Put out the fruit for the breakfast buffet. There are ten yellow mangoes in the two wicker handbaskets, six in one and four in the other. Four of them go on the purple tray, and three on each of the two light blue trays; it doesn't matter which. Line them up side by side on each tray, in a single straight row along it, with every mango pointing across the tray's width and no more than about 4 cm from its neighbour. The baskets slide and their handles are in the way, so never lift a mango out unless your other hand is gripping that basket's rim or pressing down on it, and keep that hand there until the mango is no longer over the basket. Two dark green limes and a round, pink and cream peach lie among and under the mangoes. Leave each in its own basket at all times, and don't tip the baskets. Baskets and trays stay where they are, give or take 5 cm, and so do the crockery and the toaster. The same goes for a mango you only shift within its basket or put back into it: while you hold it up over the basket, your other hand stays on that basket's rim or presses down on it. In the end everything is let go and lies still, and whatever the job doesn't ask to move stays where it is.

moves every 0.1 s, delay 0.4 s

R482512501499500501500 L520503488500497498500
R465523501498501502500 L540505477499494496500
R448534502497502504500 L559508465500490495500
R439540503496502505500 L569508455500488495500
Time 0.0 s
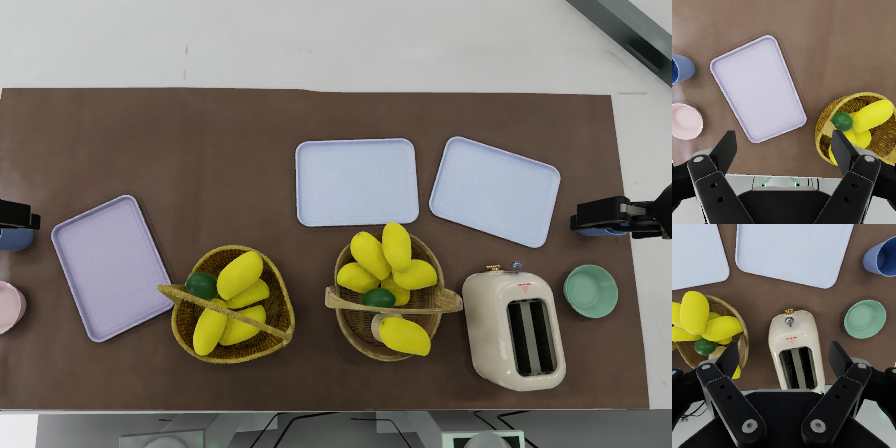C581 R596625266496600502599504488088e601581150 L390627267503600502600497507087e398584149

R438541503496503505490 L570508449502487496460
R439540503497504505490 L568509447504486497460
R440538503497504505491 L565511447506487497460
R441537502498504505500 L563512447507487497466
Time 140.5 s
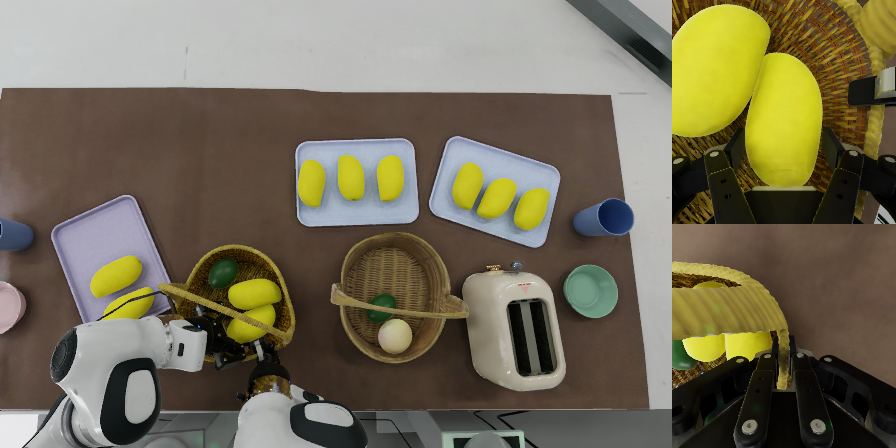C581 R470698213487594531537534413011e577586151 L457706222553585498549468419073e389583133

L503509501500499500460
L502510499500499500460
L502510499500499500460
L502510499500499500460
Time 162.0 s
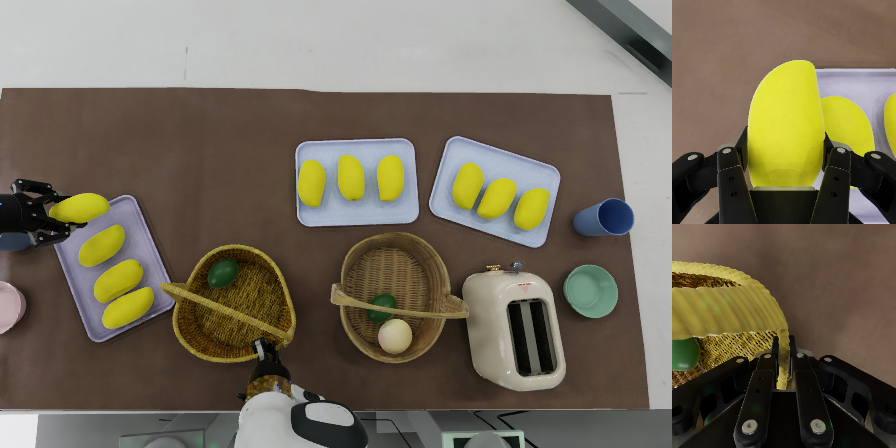C581 R471698213487594531537533413011e577586151 L366695285540589519544500410060e390592173

R507459490 L494521504499503501490
R508450488 L494514505
R507446486 L495511506
R494447492500499500500 L496510506499501500514
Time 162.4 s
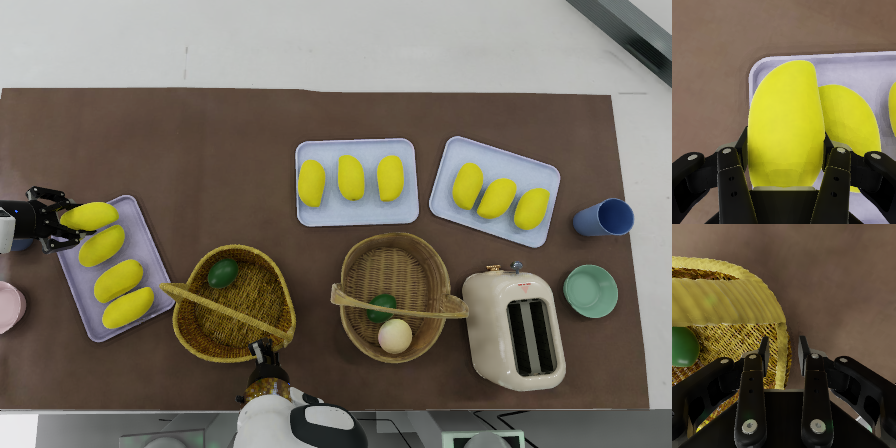C581 R470696212486594530537533413032e578585149 L366703282540590516539499408060e390593175

R480449498 L496510506499501500510
R465454505500498500540 L494501505499501500509
R455460510500498499540 L492491505
R458473511500500498540 L490479504
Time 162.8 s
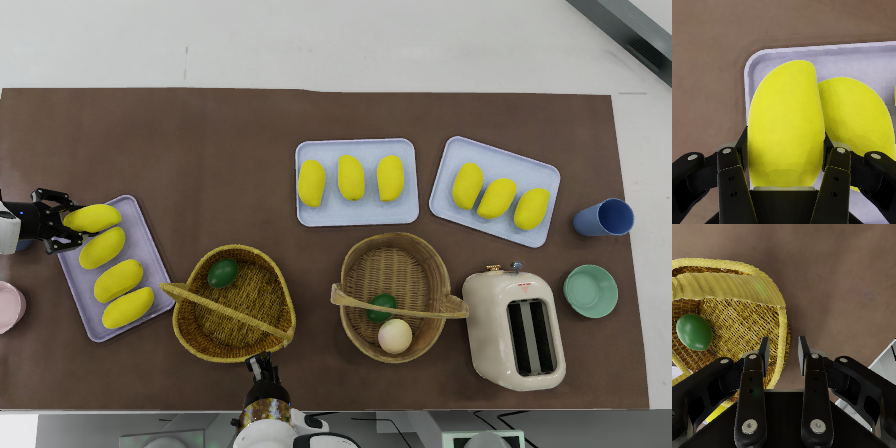C581 R472682208486594530537533413032e583583143 L366705282540590515538499407060e390594176

R463484512500501498540 L489467502
R471495513500502498532 L490453500498501500518
R478499514501503498520 L490442497497500501518
R484501514501503498508 L492436496496500502517
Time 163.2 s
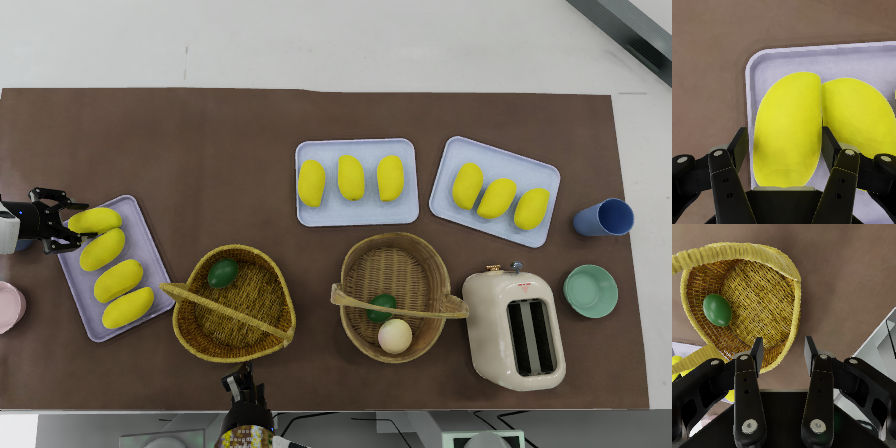C581 R466667206484594531538534414050e585582141 L365704283540590515538499407069e390594176

R488501513502503499500 L495434496496500502500
R491501513502503499500 L498435497496500502500
R492501512502503499500 L499437498496500502500
R492501512502503499500 L497453498495500502500
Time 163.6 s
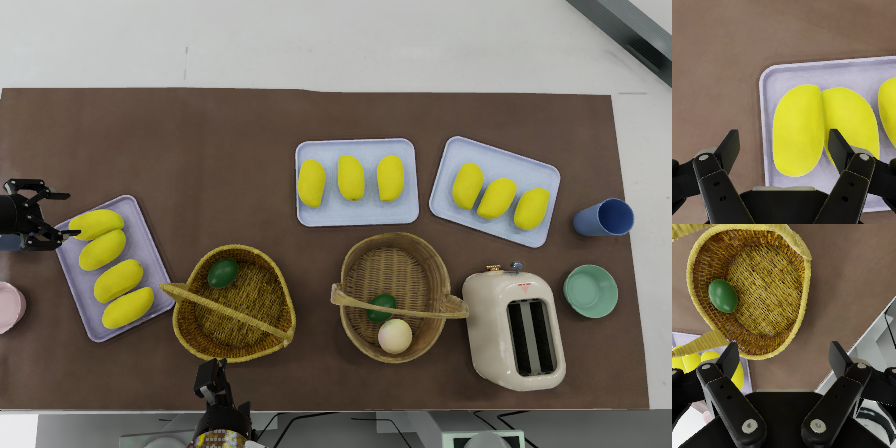C581 R459663206485595529539532414088e581583144 L364691284541589517537501407085e389592172

R492501512502503499500 L496468499495500503500
R493502511502503499500 L494484499495500503500
R494502508 L493493498495500503500
R496502505 L493498498494499503500
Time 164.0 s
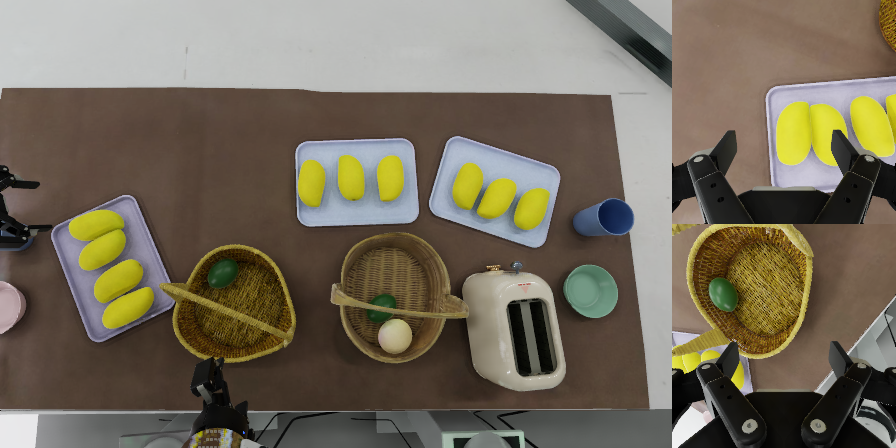C581 R459663206485595529539532414088e579584145 L366670284542589518537501407087e389589166

R499500502 L493500497494499503500
L493501497495499503500
R503498499 L493502498495500503500
R503498499 L493502498495500503500
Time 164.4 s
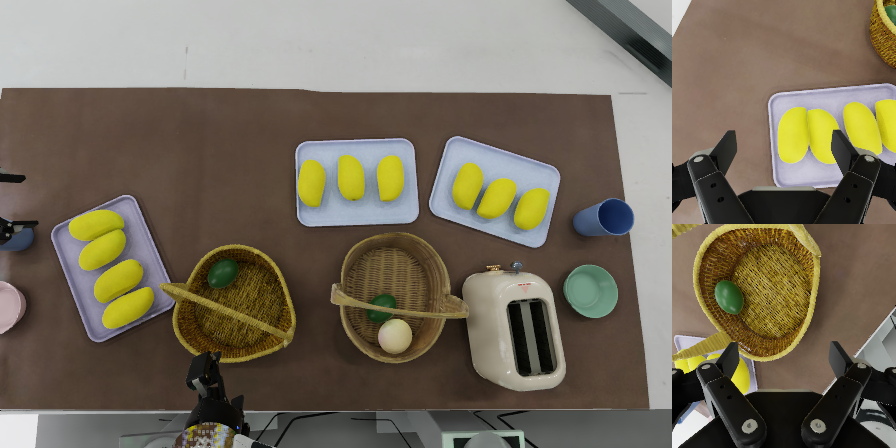C581 R457664209487594530537533413088e577585147 L367663284542589518537501407087e389588164

R504499500 L493502498495500503500
R504499500 L493502499496500503500
R504499500 L494502501497500502500
R504499499 L496503503
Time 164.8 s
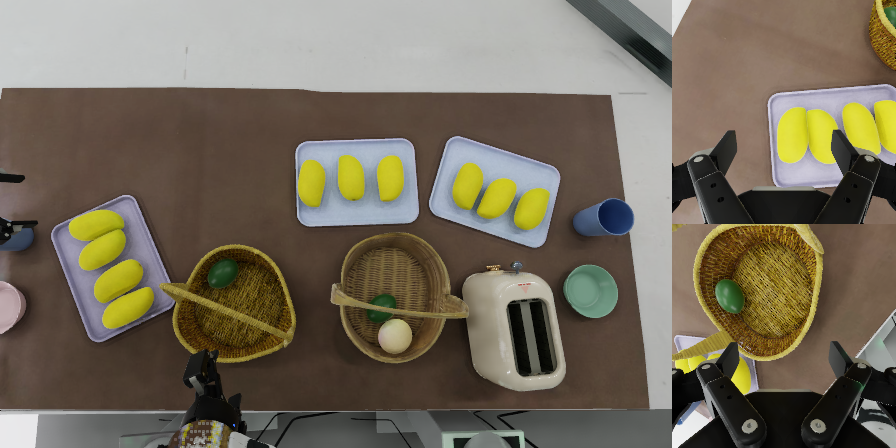C581 R456664209487594530537533413088e576585148 L367663284542589517537501407087e389588164

R503499499 L497504504
R503499499 L497504503
R503500499 L498503502
R503500499
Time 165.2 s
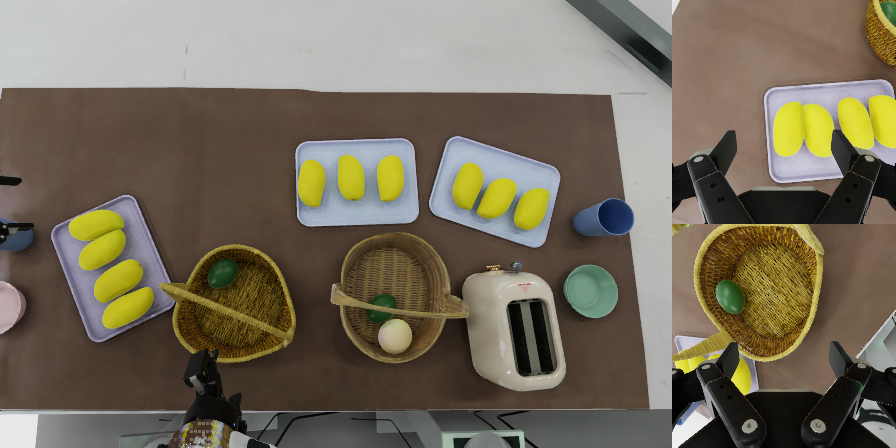C581 R456664209487594531537533413088e576585148 L366662283540590515537499407087e389588164

R503501499 L501498499
R502501499 L501497499
L502498499
L502499498
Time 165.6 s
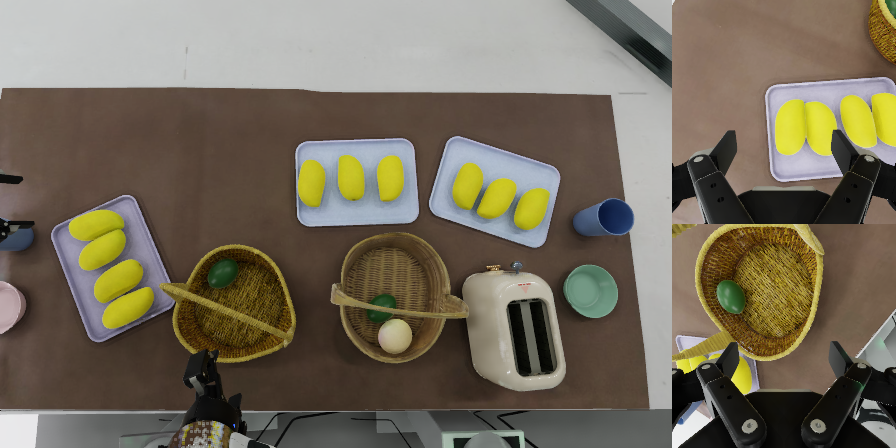C581 R456663209487594531537534413088e577585147 L365664284539591513537498407087e389589167

L502499498
L502499498
L502499498
L502499498
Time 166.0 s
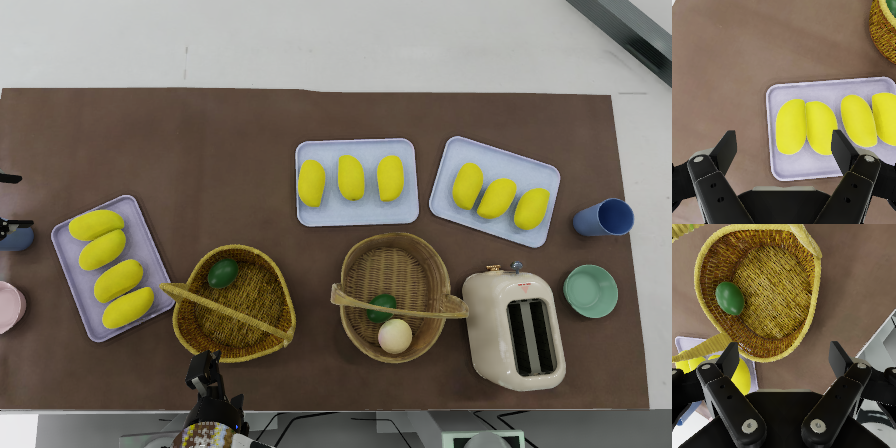C581 R457663209487594531537533413088e577585147 L364663284539591513537498407087e389589167

L502499498
L502499498
L502499498
L502499498
L502499498
L502499498
L501500498
L501501498
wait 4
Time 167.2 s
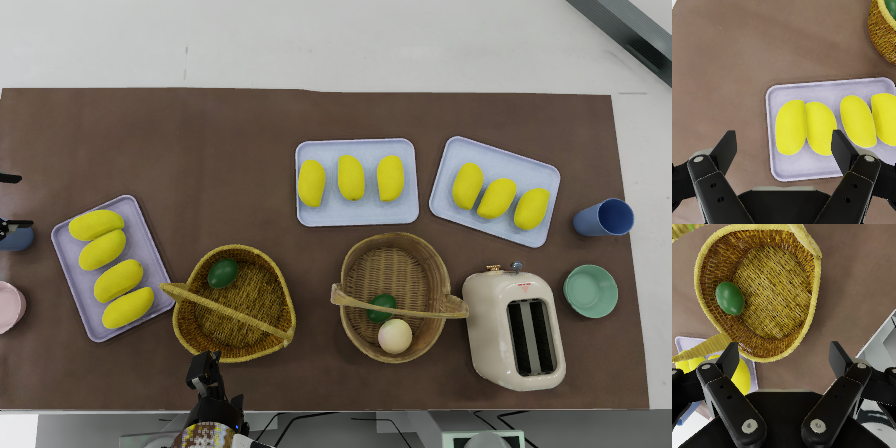C581 R457663209487594531537534413088e577585147 L365663284540591514537498407087e389589167

hold
L499500502
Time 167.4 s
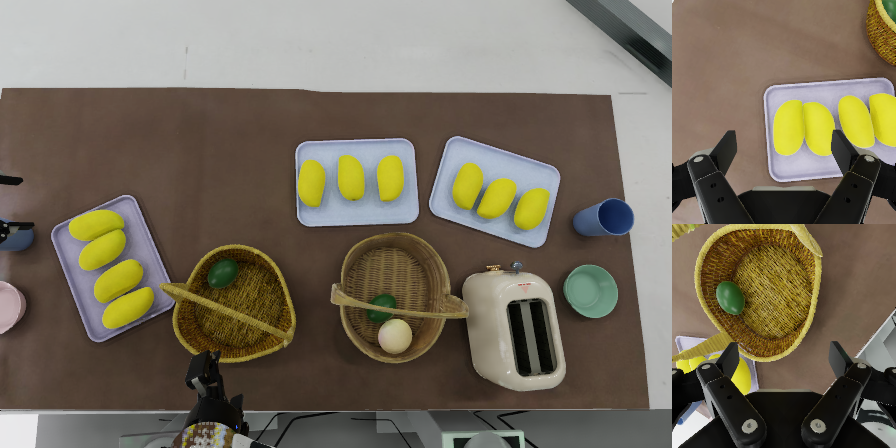C581 R457663209487594531537534413088e577585147 L365663283540591513537497407087e389589166

done
